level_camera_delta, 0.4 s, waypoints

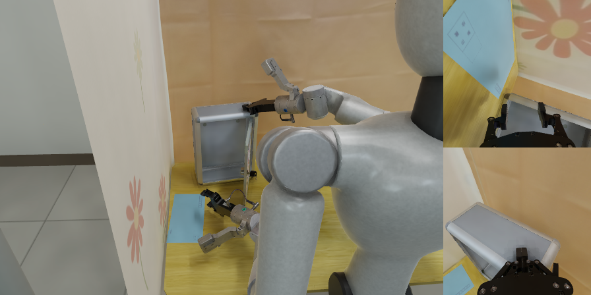R 80 507 1007, -72 36 60, 64 0 77, 0. L -43 741 811, -64 25 72, -38 -93 -2, 46. Camera 804, 0 55 83, 100 0 0

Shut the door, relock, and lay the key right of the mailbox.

R502510499498500498500 L534483479505516511501
